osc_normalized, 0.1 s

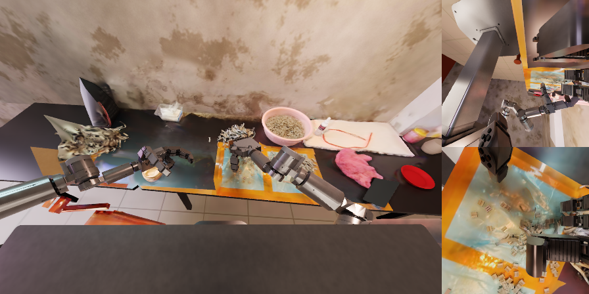R 485 -88 45, -25 15 -96, -93 21 28, 123, tips -60 -28 152, -101 -167 146, -78 -190 142, -6 -90 64. L 382 188 141, -63 -78 -6, 59 -42 -68, 128, tips -61 47 147, -94 191 127, -73 217 120, -11 105 33. Base. Camera 60 0 704, 61 0 -79, 0 -100 0

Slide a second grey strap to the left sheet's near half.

[0.000, -0.007, 0.002, 0.003, -0.005, 0.025, -1.00, 0.000, 0.000, 0.000, 0.000, 0.000, 0.000, 0.000, 0.000, 0.000, 0.000, 0.000, 0.000, 0.000, 0.000, 0.000, 0.000, 0.000, 0.000, -0.98, 0.000, 0.000, 0.000, 0.000, 0.000, 0.000, 0.000, 0.000, 0.000, 0.000, 0.000, 0.000, 0.000, 0.000, 0.000]
